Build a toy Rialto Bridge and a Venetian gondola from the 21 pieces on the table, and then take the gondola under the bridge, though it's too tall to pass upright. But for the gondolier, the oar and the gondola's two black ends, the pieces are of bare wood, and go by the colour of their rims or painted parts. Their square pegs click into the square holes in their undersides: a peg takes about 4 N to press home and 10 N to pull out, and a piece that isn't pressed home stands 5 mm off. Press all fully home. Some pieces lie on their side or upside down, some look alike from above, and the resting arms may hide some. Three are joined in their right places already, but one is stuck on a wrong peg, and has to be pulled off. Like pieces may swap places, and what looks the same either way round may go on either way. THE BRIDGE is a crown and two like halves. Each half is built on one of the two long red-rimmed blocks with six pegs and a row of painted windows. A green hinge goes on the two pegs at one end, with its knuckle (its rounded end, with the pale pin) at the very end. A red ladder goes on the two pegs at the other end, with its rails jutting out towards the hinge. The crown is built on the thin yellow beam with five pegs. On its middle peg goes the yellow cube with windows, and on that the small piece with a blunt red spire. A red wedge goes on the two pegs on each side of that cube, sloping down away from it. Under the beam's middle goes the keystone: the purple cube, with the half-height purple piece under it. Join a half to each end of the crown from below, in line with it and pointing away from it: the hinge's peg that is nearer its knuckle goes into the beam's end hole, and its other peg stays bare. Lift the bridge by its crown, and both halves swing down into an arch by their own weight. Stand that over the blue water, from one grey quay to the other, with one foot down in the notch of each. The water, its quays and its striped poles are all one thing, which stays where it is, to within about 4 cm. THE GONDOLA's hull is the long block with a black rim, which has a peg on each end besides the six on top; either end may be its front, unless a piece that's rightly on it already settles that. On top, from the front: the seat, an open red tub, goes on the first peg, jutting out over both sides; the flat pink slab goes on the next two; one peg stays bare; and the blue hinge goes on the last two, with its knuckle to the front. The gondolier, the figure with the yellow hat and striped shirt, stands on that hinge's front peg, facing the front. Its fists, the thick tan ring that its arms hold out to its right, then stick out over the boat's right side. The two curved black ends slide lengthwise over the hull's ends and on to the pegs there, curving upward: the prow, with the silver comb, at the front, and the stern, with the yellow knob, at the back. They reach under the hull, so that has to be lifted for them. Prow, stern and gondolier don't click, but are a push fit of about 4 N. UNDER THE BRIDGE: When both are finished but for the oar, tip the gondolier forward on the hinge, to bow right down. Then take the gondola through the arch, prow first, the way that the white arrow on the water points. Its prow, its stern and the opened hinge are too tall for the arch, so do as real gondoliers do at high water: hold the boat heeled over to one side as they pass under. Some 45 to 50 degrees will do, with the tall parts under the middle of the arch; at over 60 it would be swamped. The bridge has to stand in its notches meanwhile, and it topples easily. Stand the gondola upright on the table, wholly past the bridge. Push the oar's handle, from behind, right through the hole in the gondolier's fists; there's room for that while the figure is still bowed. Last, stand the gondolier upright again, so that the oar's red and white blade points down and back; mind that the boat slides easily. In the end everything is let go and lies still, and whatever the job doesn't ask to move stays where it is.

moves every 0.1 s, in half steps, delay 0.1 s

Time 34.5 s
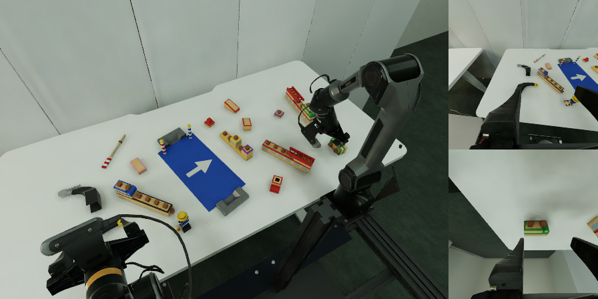C551 R602687415546587518462501593088 L439632303450551570583504556100

R514512496
R505506503
R504504500
R504504497
